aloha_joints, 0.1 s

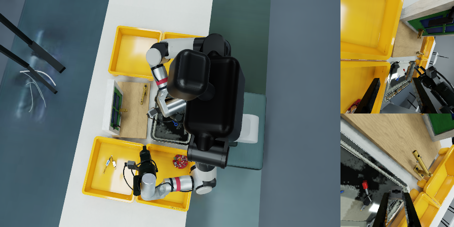R joints -94 -22 100 -111 -48 94 -11, 237 -48 102, 34 -25 -90, 60 -68 42, 24. L joints -11 23 29 -111 71 97 76, 269 247 144, 23 -67 -71, 24 -67 70, 63. Camera 127 276 1457, 3 -20 -98, -99 -14 0
[-0.185, 0.402, 0.501, -1.929, 1.242, 1.684, 1.327, 0.99, -1.637, -0.392, 1.751, -1.933, -0.835, 1.648, -0.200, 0.38]

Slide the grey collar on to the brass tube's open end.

[-0.185, 0.402, 0.501, -1.929, 1.242, 1.684, 1.327, 0.99, -1.657, -0.382, 1.760, -1.963, -0.770, 1.685, -0.068, 0.00]
